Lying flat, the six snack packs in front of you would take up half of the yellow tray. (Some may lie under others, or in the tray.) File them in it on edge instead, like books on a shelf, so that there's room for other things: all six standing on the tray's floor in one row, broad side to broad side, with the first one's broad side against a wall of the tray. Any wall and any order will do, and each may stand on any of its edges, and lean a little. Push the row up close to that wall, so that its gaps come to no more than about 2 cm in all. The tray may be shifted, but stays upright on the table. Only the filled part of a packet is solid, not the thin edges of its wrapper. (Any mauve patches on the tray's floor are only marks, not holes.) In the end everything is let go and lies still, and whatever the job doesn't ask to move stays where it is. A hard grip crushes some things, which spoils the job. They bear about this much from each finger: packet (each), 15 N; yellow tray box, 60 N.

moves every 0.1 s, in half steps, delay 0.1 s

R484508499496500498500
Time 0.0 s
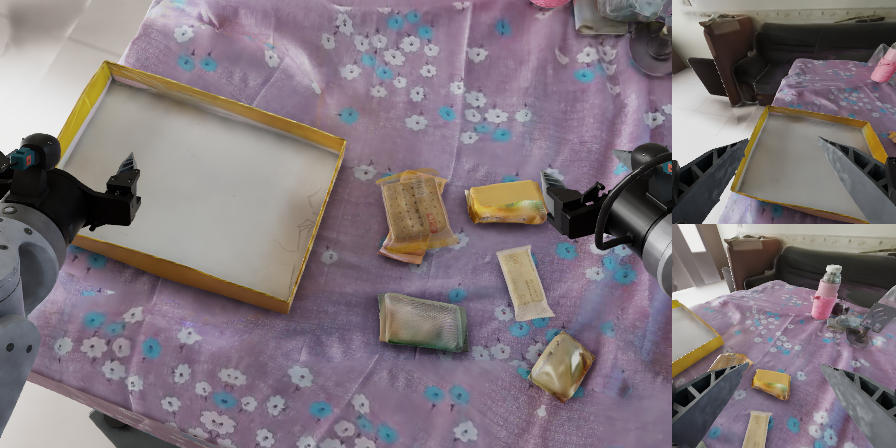C567 R571676344476558578595499530082e620603234 L446674341508558581599502489082e410659221

R470516496494502499500
R442520497490502501500
R431528496486502499500
R422526498488502499500
R422526498488502499500
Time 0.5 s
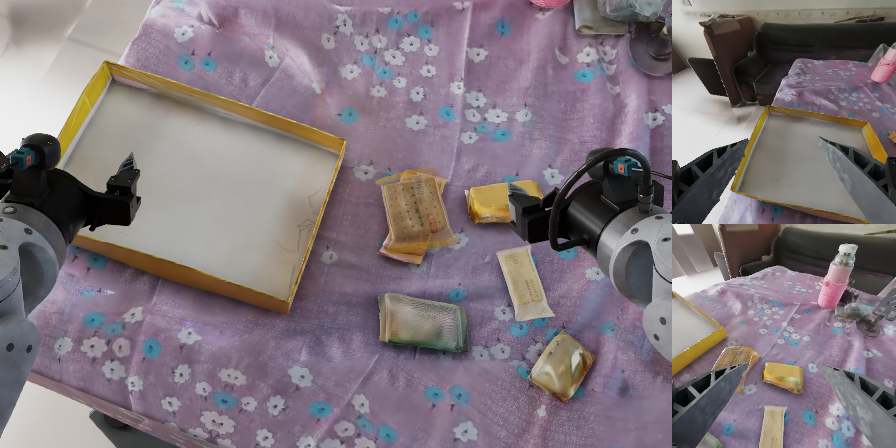C567 R564681343480565573596499528082e619608237 L446674341508558581599502489082e410659221

R419526497488502501500
R419526497488502501500
R442516499492500501500
R444520499490500501500
R446528496486502497500
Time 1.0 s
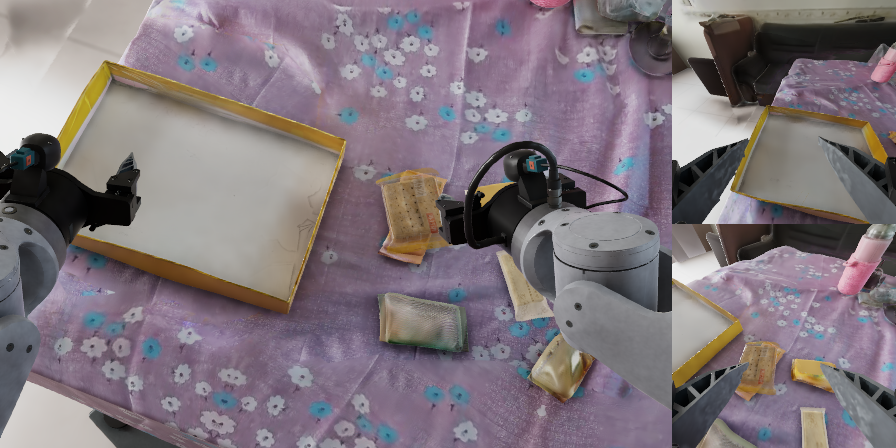C567 R547689342484574566597500524082e614622248 L446674341508558581599502489082e410659221

R437528495488502499500
R452518498492502501500
R466524499490500499500
R478526500488502497500
R480524500490502499500
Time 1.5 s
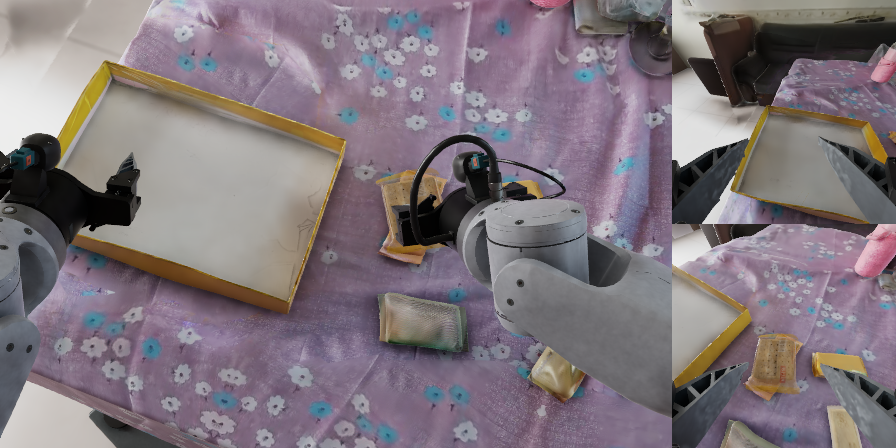C567 R538695341487580559598500522082e608631255 L446674341508558581599502489082e410659221

R482518499492502501500
R488516499492502499500
R490510501
R492510501496500498500
R498514500494502499500
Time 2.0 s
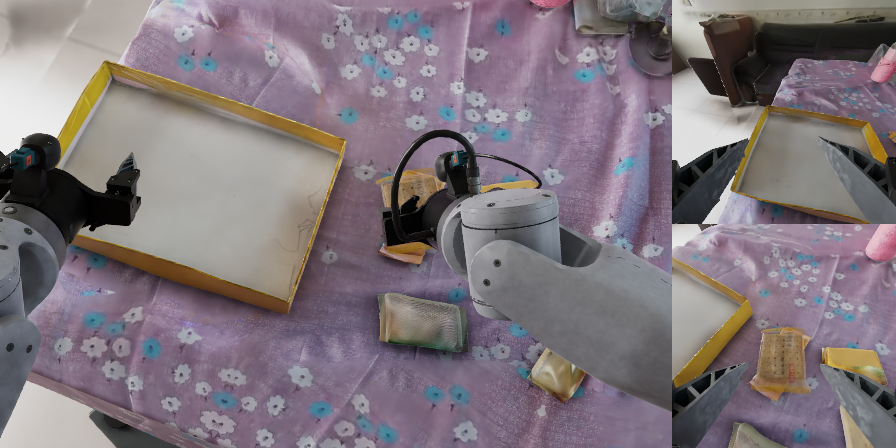C567 R535700340489584553598500520082e603634259 L446674341508558581599502489082e410659221

R498514500494502499500
R498512500494500499500
R496506500
hold
hold
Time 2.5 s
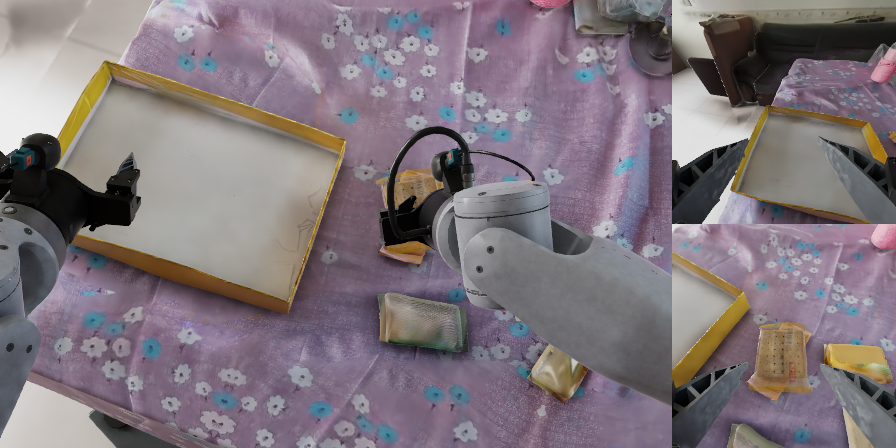C567 R535702341491587549598500519082e602635260 L446674341508558581599502489082e410659221

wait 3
R500506500500502500495
R500512500500502500495
R498524500500502500495 Le476482506
R498536500 Le469476509
R498538498
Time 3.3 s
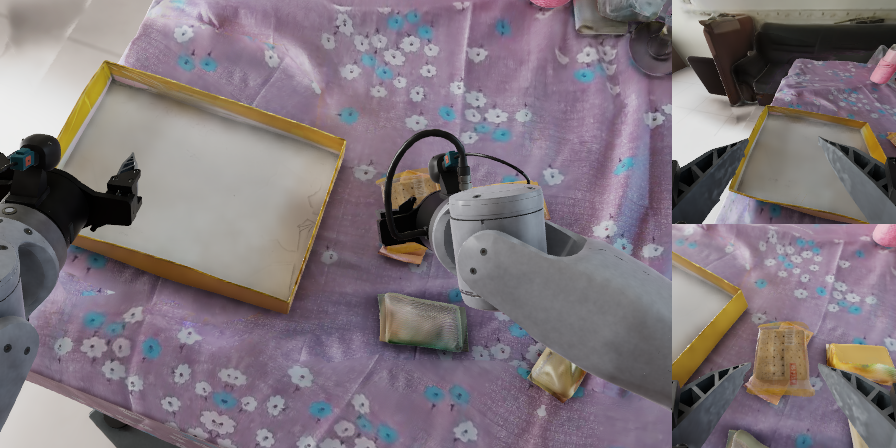C567 R534705341491586550598499518076e601637261 L446675341508558581599501489082e408657221

R498532498500502500500
R498520498 Le473476508
R498514498 Le465470511
R500506500500502502495
R500504498500502502495
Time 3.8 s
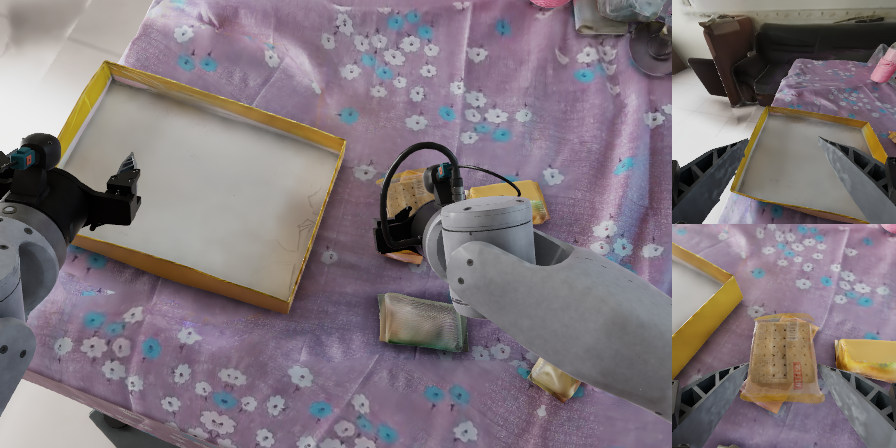C567 R534711341492586550598499518076e599638261 L446674342508557581599502489082e404654222

R500502498500500500494
R500500500500500500494
R500500500500500500494
R500500500500500500494
R500500500500500500495
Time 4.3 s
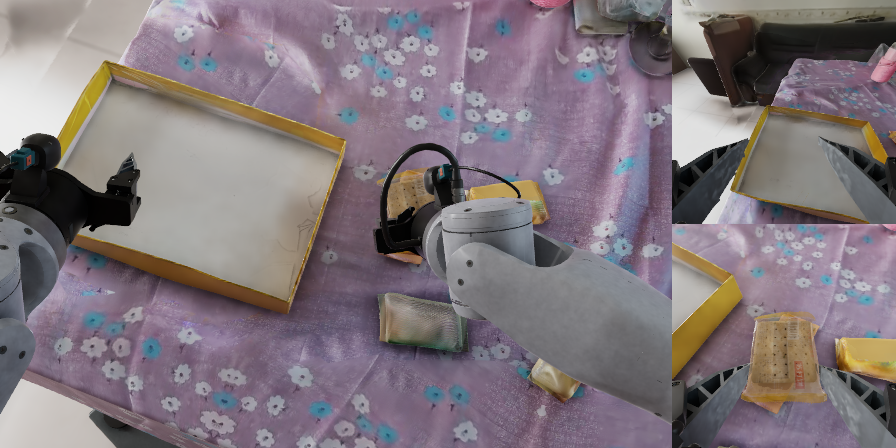C567 R534711341492586550599500517069e599639260 L446675341508558581599502489082e403653222

R500500500500500500507
R500492500 L512500501498500494495
R500482500500500502500 L522498500493500491495
R496460500499502512500 L544496502486502481494e511510531
R498442504498504520500 L561494505484502473494e516512545
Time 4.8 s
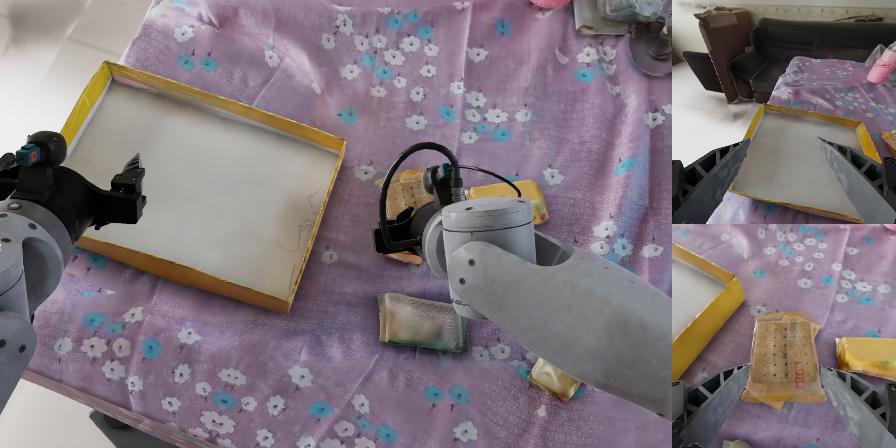C567 R533709340490587549599502517069e600638260 L450675341511561579599496489077e405654225

R487438507500506526500 L567492509482502471494
R477444508498506530500 L575492506479504470494
R484468503500504520500 L545492508490502481494e505500534
R480474504500506520500 L541490509490500481494e493488535
R460470499496506530500 L554498504480502476494
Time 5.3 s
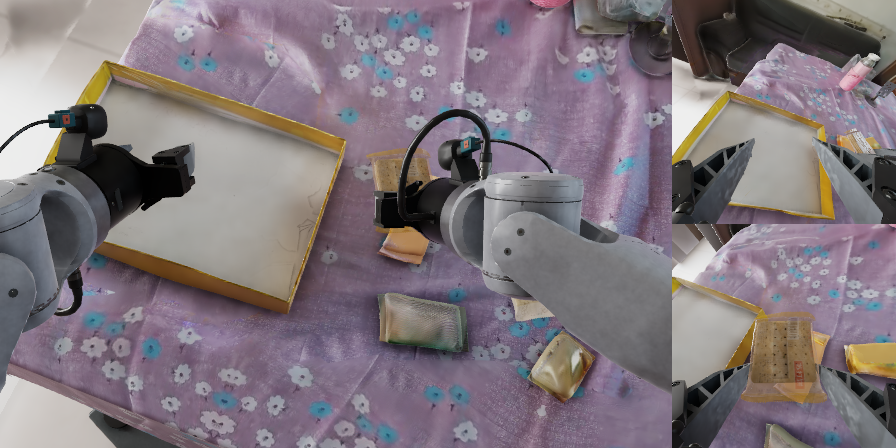C567 R528697341473583548596524513069e604634258 L465673342528567569595471489066e411658235

R474476502500504520500 L541494507489502483494
R474476504499504518500 L545494506490502481494e496488530
R458468501496506530500 L564496503482502473494e495484541
R470476502498504520500 L537498505489502485494
R474480500499504518500 L539496507491502485494
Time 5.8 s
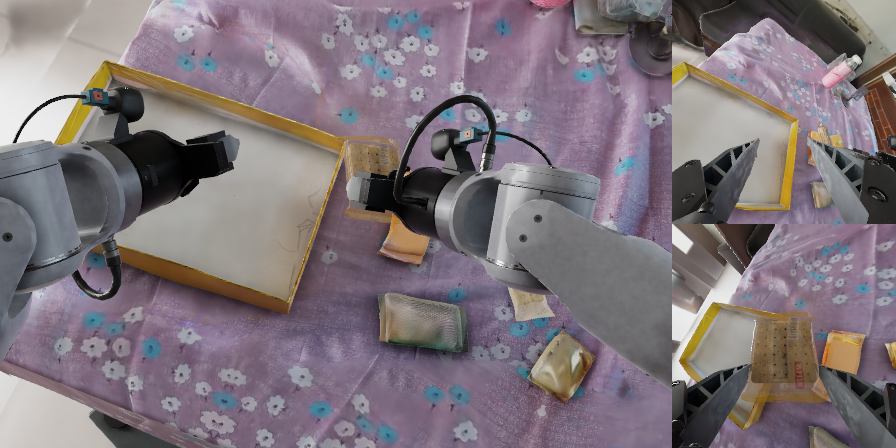C567 R519690341456577547589545508069e604635257 L478672342543569558587452493055e412656243

R464472501498504526500 L550498502484502477494e508494529
R468476501498502522500 L547496504486502481494e500488528
R476480502499504516500 L531498506491500487494
R478482502499504516500 L530498504491500487494
R478484500497502514500 L532498501491502487494
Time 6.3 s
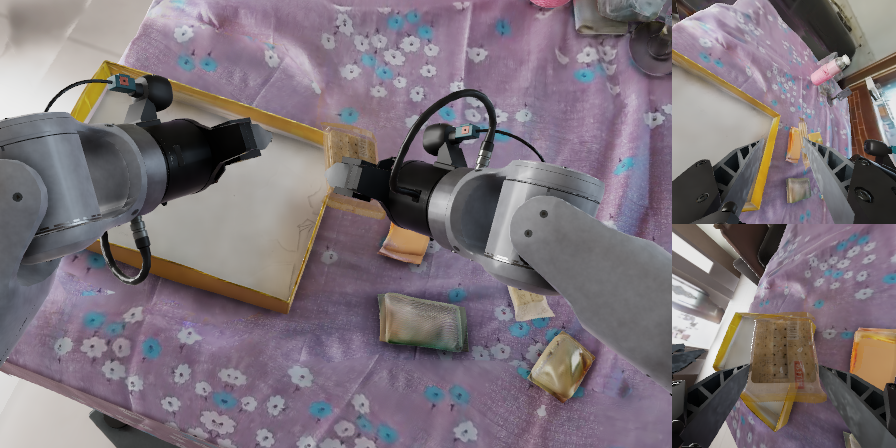C567 R511685341445569548580560505069e604636256 L489672343554567550579438498044e413655249

R484488501499502512500 L524498502493502491494e501494514
R488488503501502510500 L518498503495500492494e495492512
R492494503499502506500 L512500503496500494494
R492494503499502506500 L512500501496500494494
R492492503500502506500 L514500501496500494500
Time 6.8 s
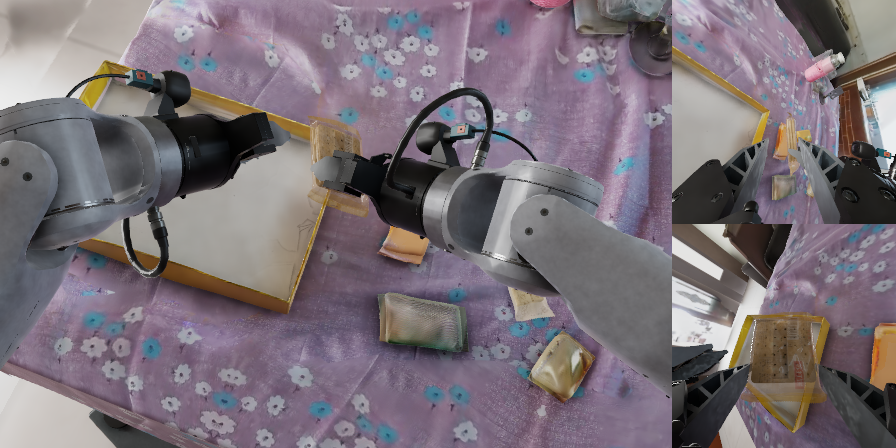C567 R508683341440564547574567504069e603637256 L494671343559566547574433501035e414655251

R492492503500502506500 L514500501496500494500
R490492501499502508500 L514500501496500494500
R492494501 L510500501
L504500502e492492505
Le490492503
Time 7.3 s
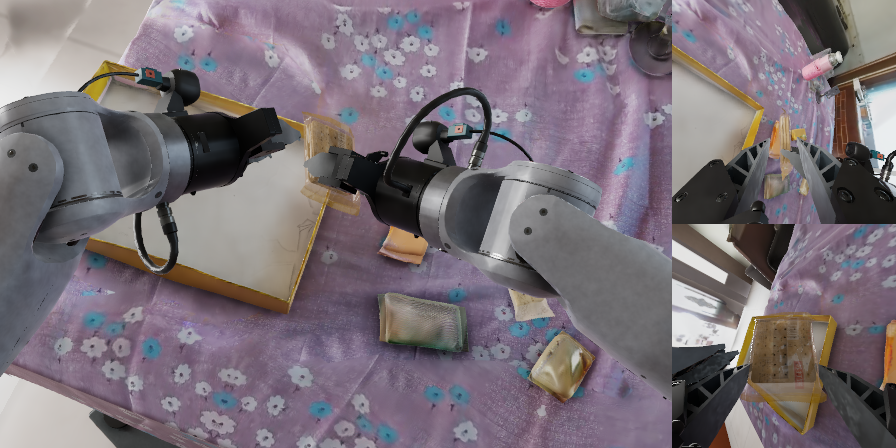C567 R506681341437562548571570502069e603638256 L497671343562564544571430503031e416655253

hold
hold
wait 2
L508508505500500500495
L517516511500500500495
L531524515500502498494
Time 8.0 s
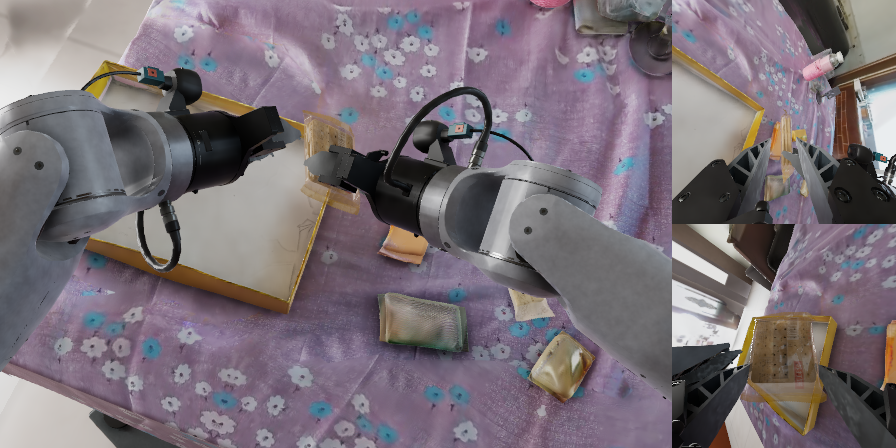C567 R506681341437561548571571502069e603638256 L497672344562565545571430503028e416655254

L538528519500502498495
L529522514
L517512507
L506502503502500500495
L504500500500500500495
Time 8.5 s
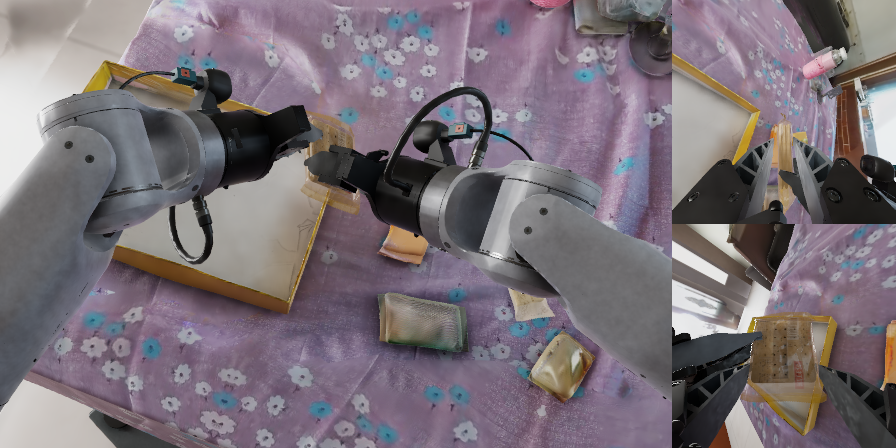C567 R506681341437561548571571502069e603638256 L503677348563564544570429502021e421656256

L502500500500500500494
L502502500500500500494
L502502500500500502494
L502500500500500500495
hold
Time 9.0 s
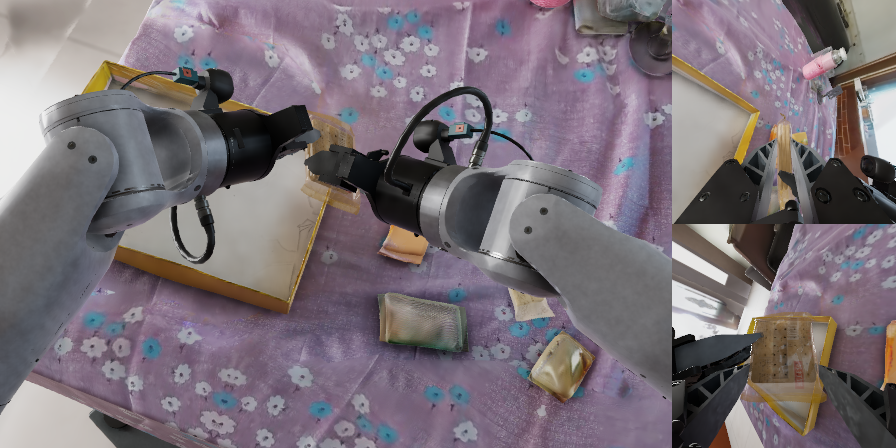C567 R506681342437561548571571502069e603638256 L503677348563564544571429502014e421656256

hold
hold
R500500500500500500514 L500500498500500500507
R500498500500500500513
R509490491500500500508
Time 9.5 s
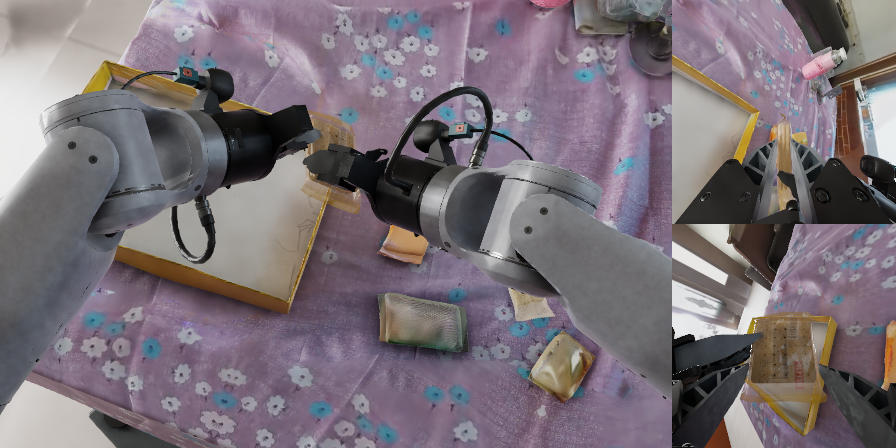C567 R506681342437561548571571502077e603637255 L504677348563564545571429502013e421656256

R519482486
R545476482 L498502498500502504500
R560472477 L498504498501504508500e491488511
R553482482 L498502498501502508500e491488511
R557488487 L494504499503504514500
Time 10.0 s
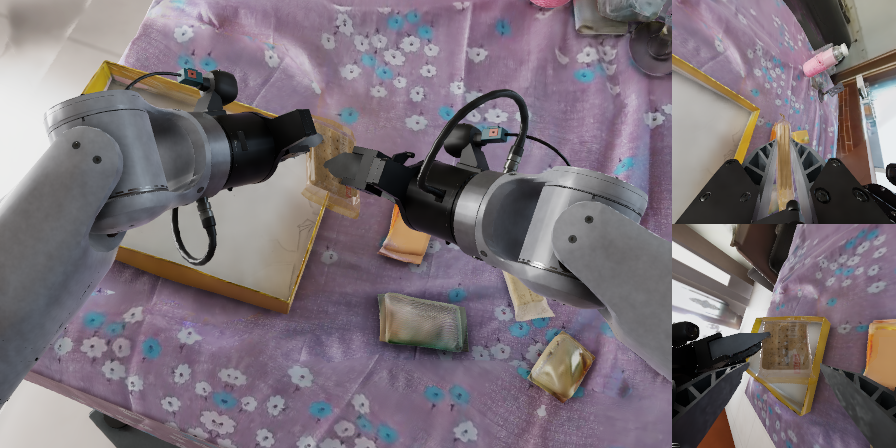C567 R513675337437561548570571502081e609631250 L504677347562566543572431501013e420655257

R565486485 L496506494504508520500
R579486487 L494506495504508522500
R551494492 L498500498503504512500
R553494492 L498502496501506514500
R559488485 L494506495502508522500
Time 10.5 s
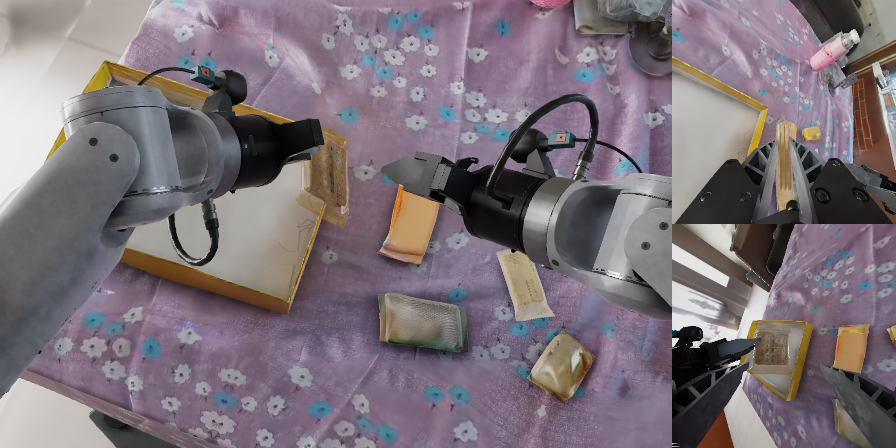C567 R526671334437561548570571502081e616620243 L502679345554573542581442497013e420653260

R573490488 L498504494504510522500e494478525
R550496492 L500500496503506514500e490480519
R540498495 L492506497504508522500
R536494493 L491510493504512530500
R532498497 L500504494504508520500
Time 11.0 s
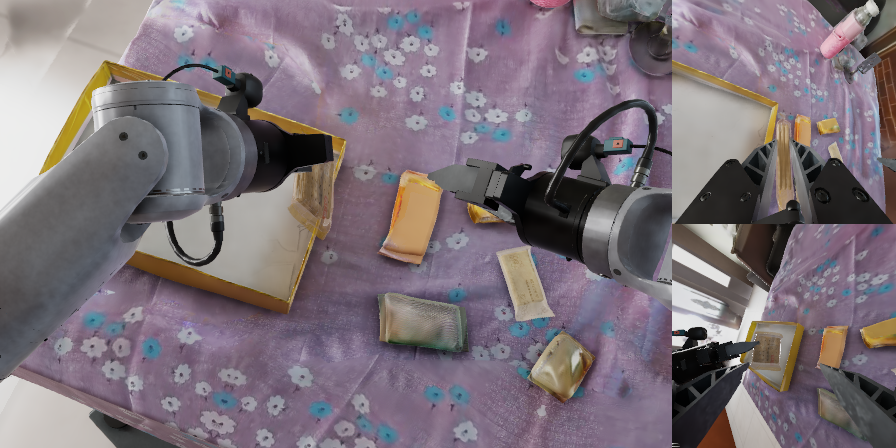C567 R536669332436560548570572503081e619610238 L501681344544580540589456491013e419649264

R516500499 L500504494504510522500
R506502500 L493510491505512532500e499464534
R504502500 L495508488505514532500e497456542
L488508495505512532500
L492504497504510524500
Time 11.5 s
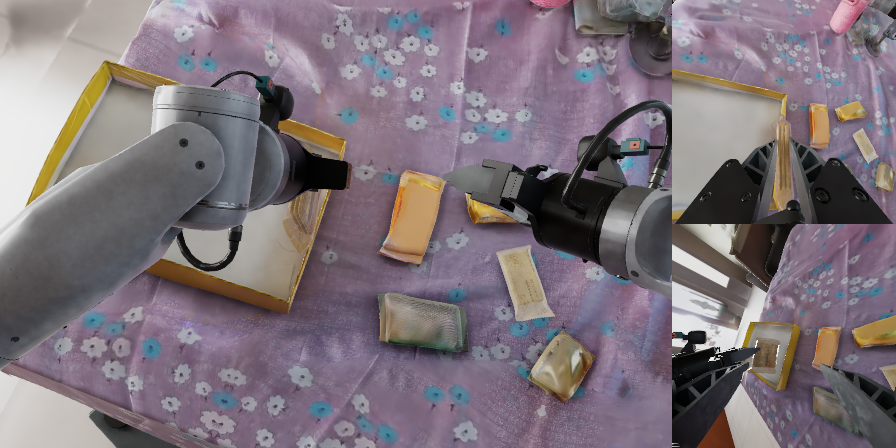C567 R539668331437561548570571502081e620607236 L500684341525589539596481480013e420643272

L500504494504508520500e502466528
L496506494504508522500e499458532
L488504499504510524500
L490502501503506518500
L498502498503506514500
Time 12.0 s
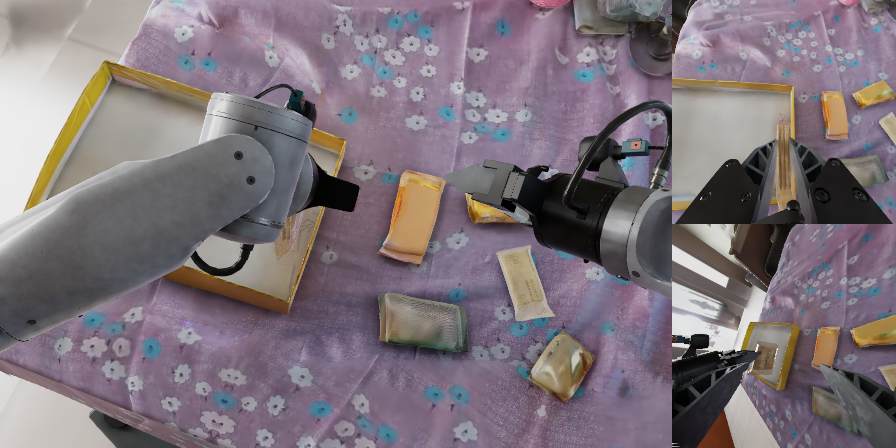C567 R540668331437561548571571502081e620607236 L498686339512591539596500472013e422636278

L498502500501504508500e499468518
Le495470516
L491494511
L494498504
L496498502
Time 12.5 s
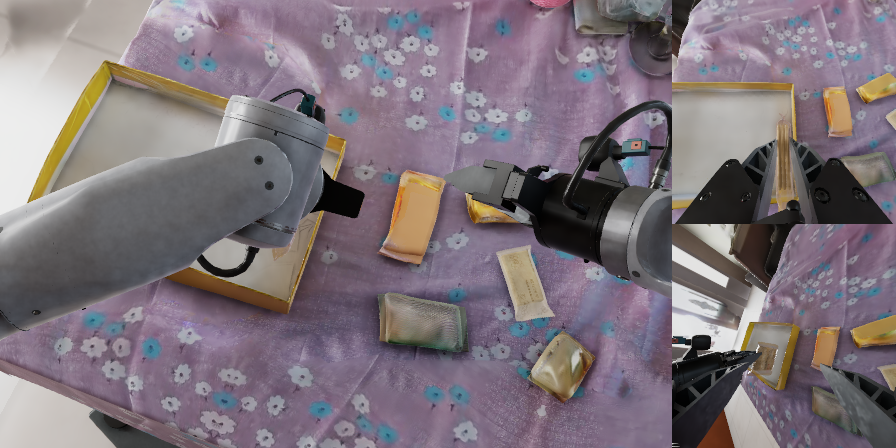C567 R540668331437561548571571502081e620607236 L498687338509592539595504470013e422633280

hold
hold
L498510502
L498520502
L500544498e498494502
L501562494e502498502
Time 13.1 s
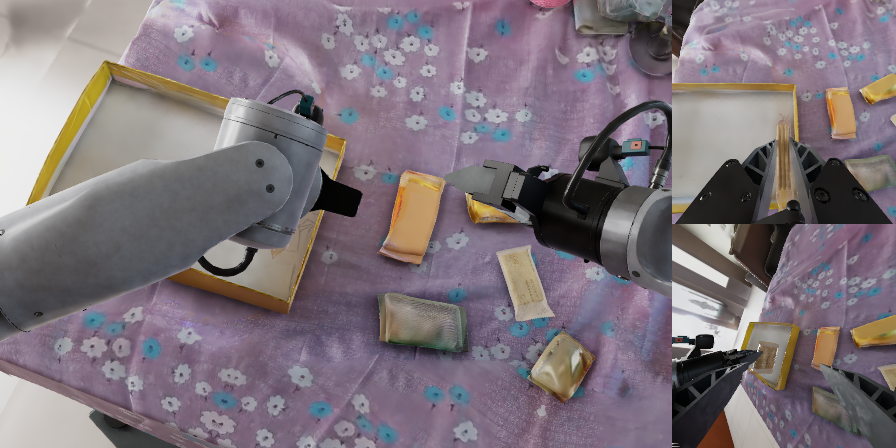C567 R540668331437561548571571502081e620607236 L498688339508591540595505470013e422633280

L498556498
L502546496
L507532493
L509522491
L508512495
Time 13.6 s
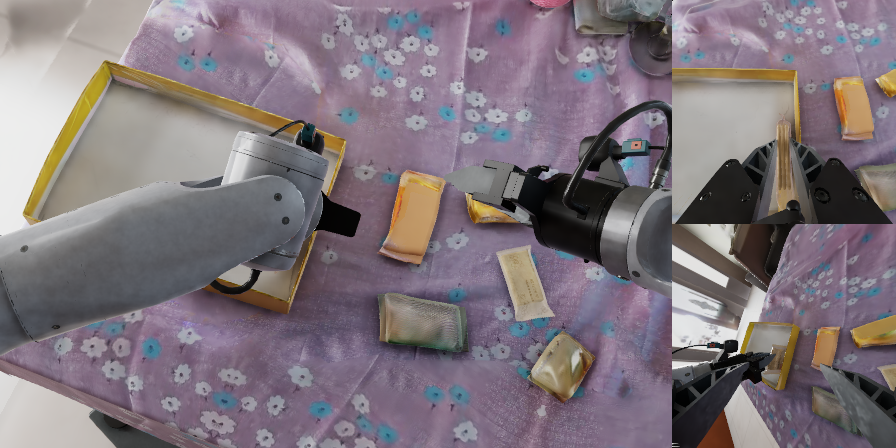C567 R540668331437561548571571502081e620607236 L499700339508591540595505470013e423634280

L506508496
L503506494498500500514e503492508
L503506494498500502508e502492506
hold
hold
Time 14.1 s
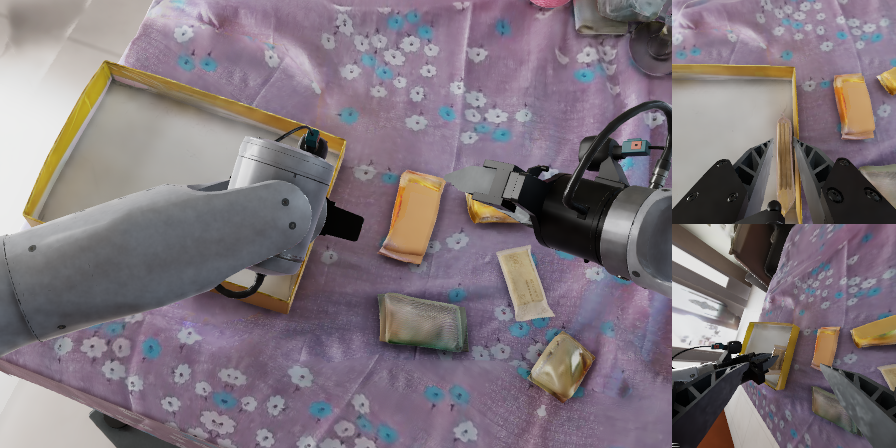C567 R540668331437561548571571502081e620607236 L499701338507592539595505470023e424634280

hold
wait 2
L502490500
L500480500
L502462502500498494500
L500450504499496490500
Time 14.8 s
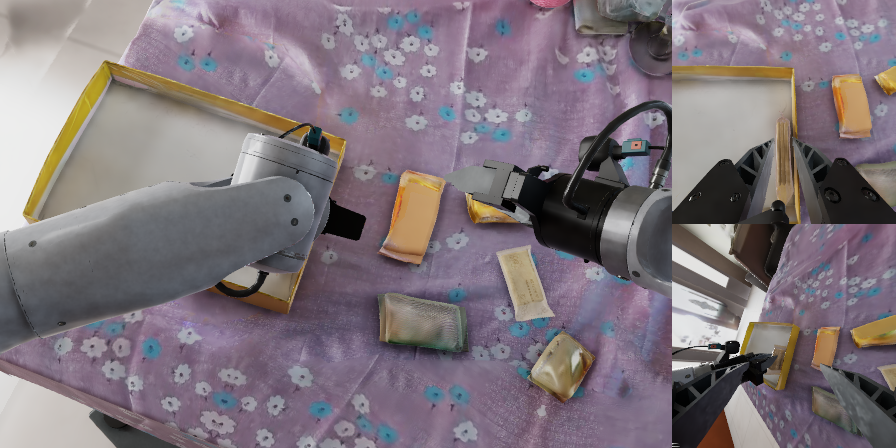C567 R540668331437561548571571502081e620607236 L499700338507592539595506470021e424633281

L495450506499490484500
R500502500 L493456507498484476500
R496510504497502490495 L491460507498482470500e458486481
R493520509495506482495 L490466505496482470500e458490477
R475522514492506479494 L489466507496482470500
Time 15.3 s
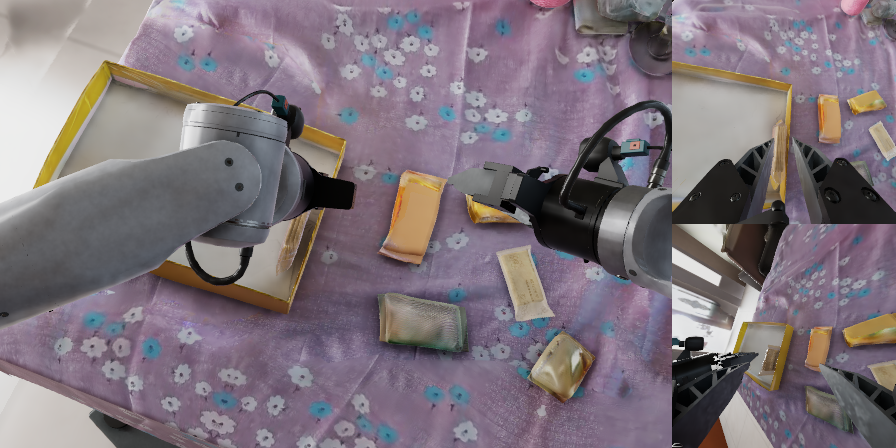C567 R541671332442566548575566499079e619609238 L499688338521590538597485482021e416630278

R471528518490508475494 L492466505495480468500
R463526519492508473494 L490468503494480470500
R463528519492508473494 L490468503494482470500
R461530517490506473494 L490468505495482468500
R466532521490508473494 L490468503495480468500
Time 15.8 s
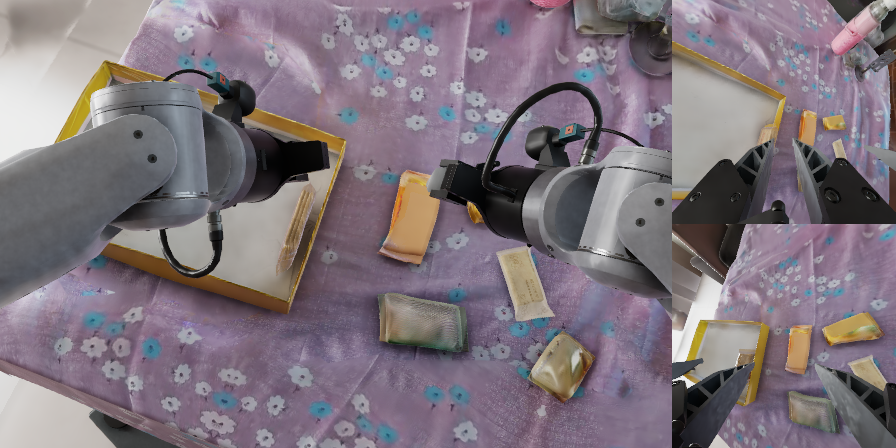C567 R539681336468584544590541486068e612624249 L498679340539583538591458499021e407630271

R464532521490508473500 L488468503496480470500
R463534519490508473500 L490468503496482470500
R467538517492506477500 L490470503494482472500
R471542512492504479500 L490472503494482472500
R482550505493504483500e461506539 L492478503496488480500
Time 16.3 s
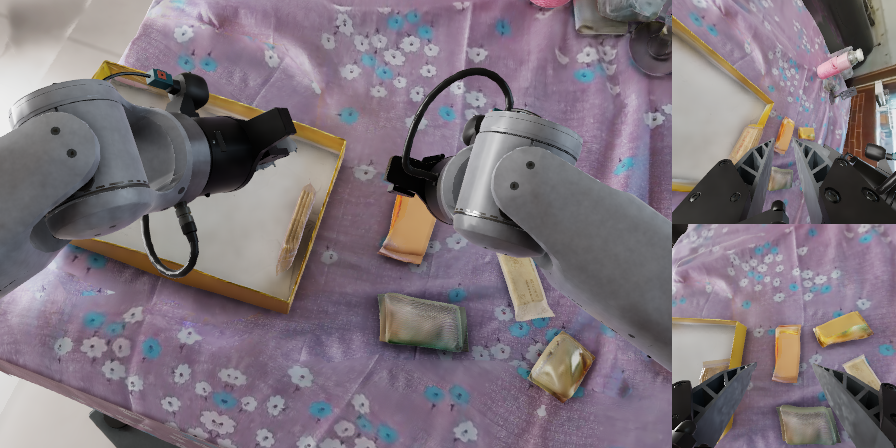C567 R535691340496592538596515475064e599635265 L496670341554572543574435516021e401631264

R484548501495504490500e476498530 L492490501499492490500
R496534502497502492500 L498492500499496492500e497510488
R494528500500500494500
R494526500500502494500
R494526497498502496500e489494517
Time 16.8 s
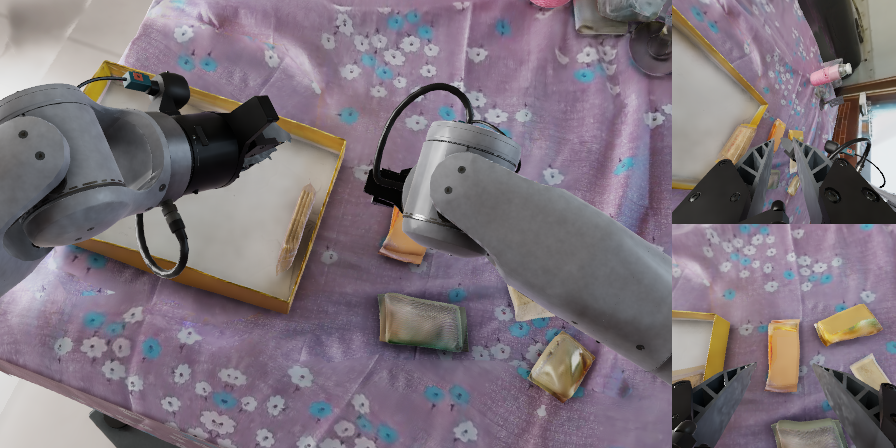C567 R533701341505594535596505472064e593637270 L495668341558568545568429520021e399632261

R494522497498500496500e493488517
R498512502
R496508502500500498500
R496510500498502498500
R496512500498502496500
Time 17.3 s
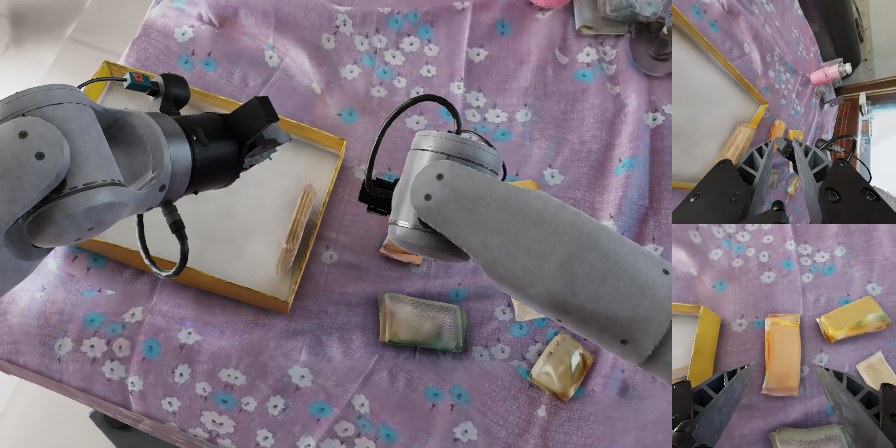C567 R533706340508594533596502471064e591636272 L495668341558568544568429520021e399632260

R496512500e493486517
R494508500e499480516
hold
hold
hold
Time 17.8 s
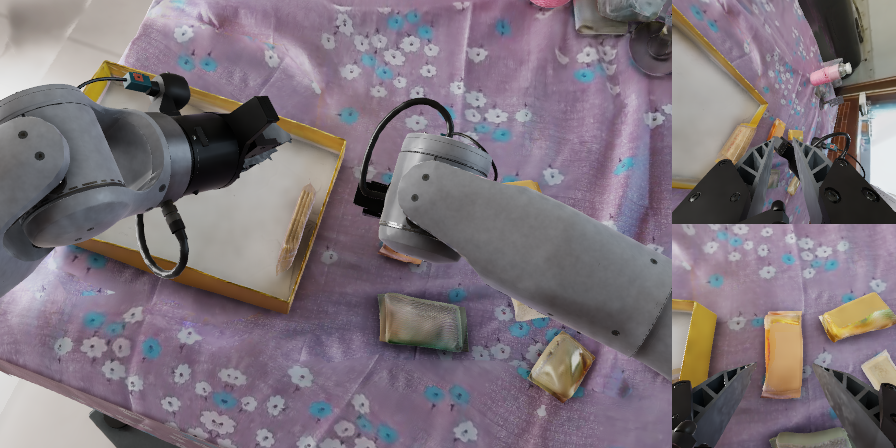C567 R533708340510594533596500471064e590634275 L495668341558568544568429520021e399632260

hold
R500506500500500500495
R500510500500498500495
R500520500500498498494
R500528498500496498494
R496530496500496500495e497498506
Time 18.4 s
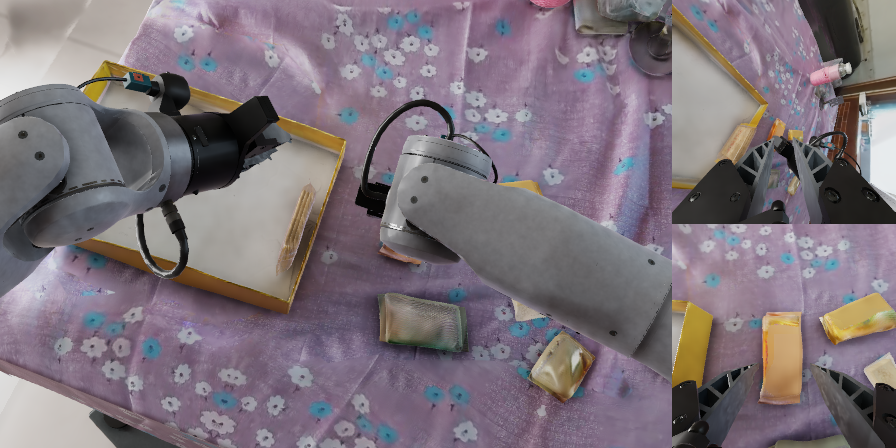C567 R533710341510594533596500471057e590634275 L495668341558568544568429520021e399632260

R496526496e497494506
R498514502
R496506502
R496502500500498500495
R496500498500498500495
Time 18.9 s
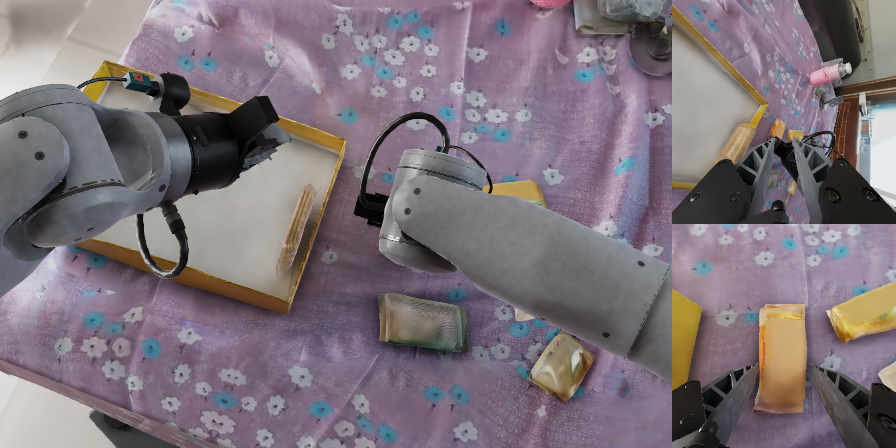C567 R533714341510594533596500472052e589634275 L495668341558568544568429520021e399632260

R496500498500498500494
R496500500500500500494
R496500500500500500494
R498500500500500500494
R500500500500500500494
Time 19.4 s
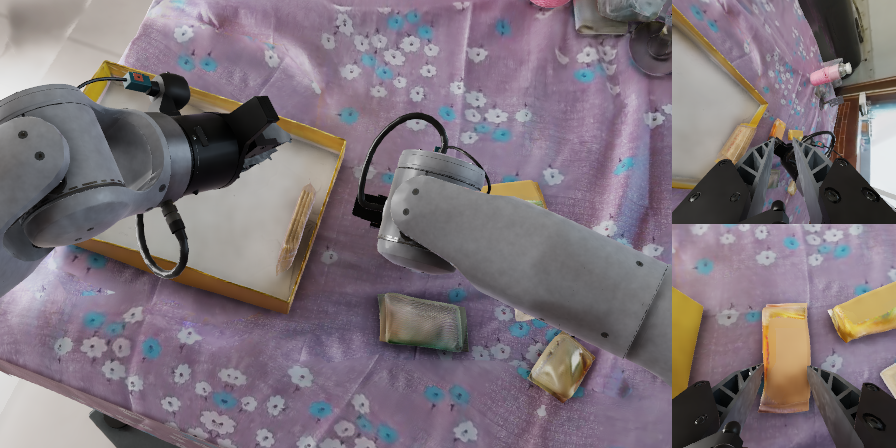C567 R533715341509594533596500473043e589634275 L495668341558568544568429520021e399632260

R500500500500500500495
R500500500500500500495
R500490500500498502507 L500502500500500500510
R500478500 L500502500500500500510
R498456502501492512500 L502504502500500500505
